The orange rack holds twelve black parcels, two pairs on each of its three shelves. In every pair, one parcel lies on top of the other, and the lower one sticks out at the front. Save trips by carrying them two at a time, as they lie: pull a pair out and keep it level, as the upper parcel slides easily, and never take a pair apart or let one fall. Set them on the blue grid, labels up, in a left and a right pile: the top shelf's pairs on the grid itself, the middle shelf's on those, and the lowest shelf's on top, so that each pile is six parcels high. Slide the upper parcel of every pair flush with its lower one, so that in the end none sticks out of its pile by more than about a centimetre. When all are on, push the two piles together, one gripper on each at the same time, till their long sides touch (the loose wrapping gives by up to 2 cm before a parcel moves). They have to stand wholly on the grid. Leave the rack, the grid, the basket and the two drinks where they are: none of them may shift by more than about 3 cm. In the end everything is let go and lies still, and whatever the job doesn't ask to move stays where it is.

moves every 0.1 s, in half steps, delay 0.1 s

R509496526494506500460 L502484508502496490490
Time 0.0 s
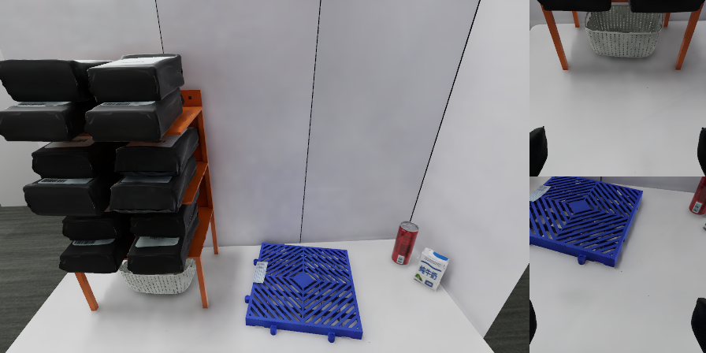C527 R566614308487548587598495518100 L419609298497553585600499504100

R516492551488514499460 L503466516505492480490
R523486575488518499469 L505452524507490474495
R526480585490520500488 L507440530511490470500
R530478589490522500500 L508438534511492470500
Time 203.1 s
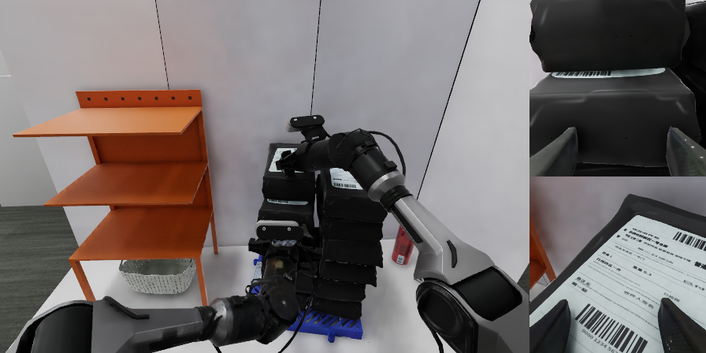C527 R513566403461544581590501543055 L512592373518504598598501482058

R506526504494500496500
R506526504494500496500
R506526504494500496500
R506526504494502496500
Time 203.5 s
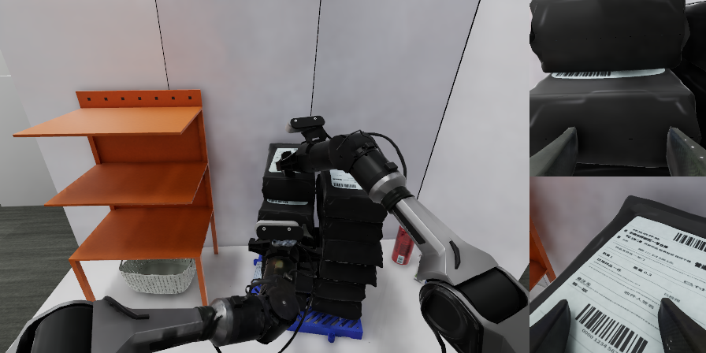C527 R513566403460544581590500544055 L512592373518504598598501482058

R500524490494502498500
R497522476494502498500
R492522466494500498500
R486522459494500496500
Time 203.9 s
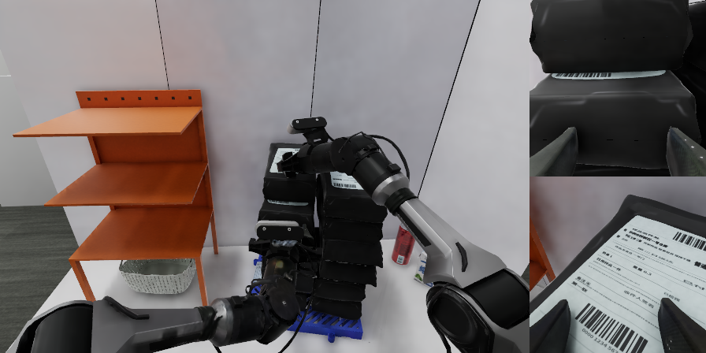C527 R514566401461542582591501542055 L512592373518504598598501482058

R480522455494498496500
R476522455492498496500
R480522461492498496500
R481522467492498496500
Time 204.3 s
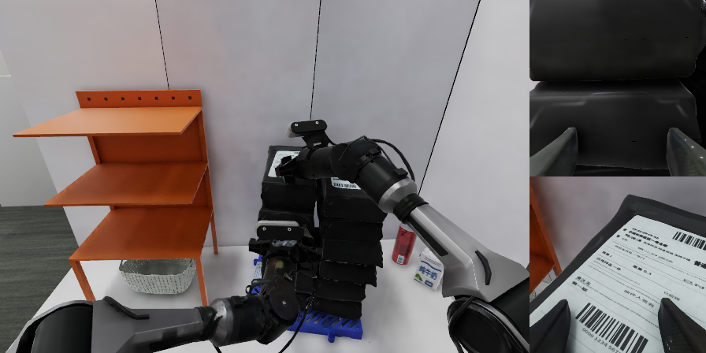C527 R513566396461543582590501543055 L512592373518504598598501482058

R485520477494498496500
R489518485494500498500
R490514492494500498500
R490510494494498498500
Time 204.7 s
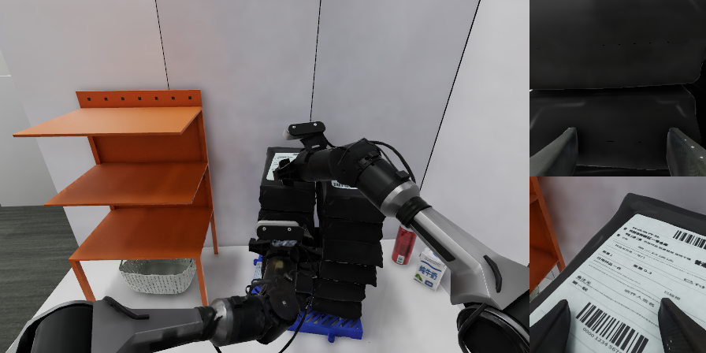C527 R512566393462543582590500543055 L512592373518504598598501482058

R490506494494498498500
R490504494494498498500
R490500496
R490496496
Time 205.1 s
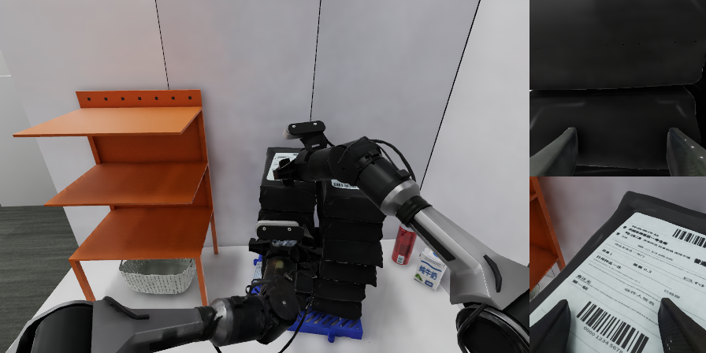C527 R512566393462545581591500542055 L512592373518504598598501482058

R490490498
R490482498
R490456498
R490430496
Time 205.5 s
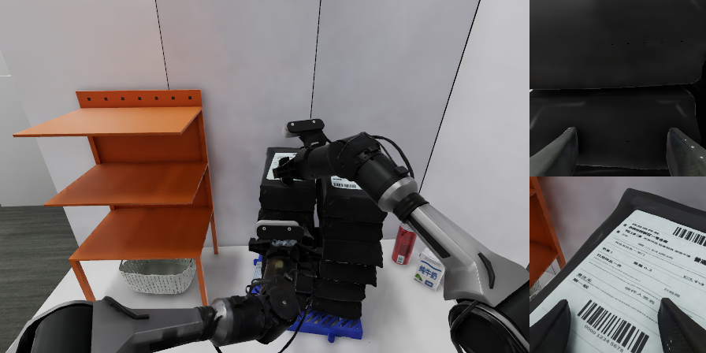C527 R512565393463548580591500542055 L512592373518504598598501482058

R490438496
R492458494
R492480496
R492486498
